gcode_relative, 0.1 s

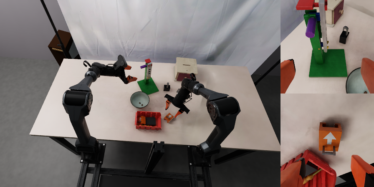R 238 -154 89, -27 25 -93, -65 -76 -2, 63. L 425 100 215, 34 -79 -50, -92 -40 1, 90. Camera -193 48 943, 54 0 -84, 2 -100 2

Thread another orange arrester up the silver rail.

T1 G91 G1 X1.6 Y-1.9 Z-1.0 A0.2 B0.4 C-0.7 S64.7
T2 G91 G1 X0.0 Y0.0 Z0.0 A0.0 B0.0 C0.0 S89.9
